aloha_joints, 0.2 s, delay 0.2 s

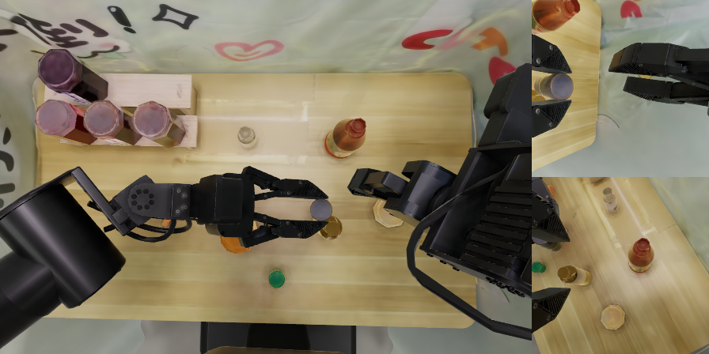R joints -123 -18 150 -162 146 -50 1, 171 -128 301, 6 15 -99, -45 -88 -16, 55. L joints 19 43 -36 -126 0 14 -41, 150 -50 258, -2 -88 -47, -100 0 5, 32. Camera 161 4 785, 7 4 -100, 3 -100 -4
[0.324, 0.747, -0.632, -2.206, -0.002, 0.236, -0.720, 0.31, -2.150, -0.307, 2.621, -2.832, 2.542, -0.876, 0.014, 0.54]

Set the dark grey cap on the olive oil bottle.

[0.269, 0.656, -0.790, -2.076, -0.170, 0.165, -0.700, 0.00, -2.138, -0.217, 2.681, -2.741, 2.566, -0.801, -0.092, 0.55]
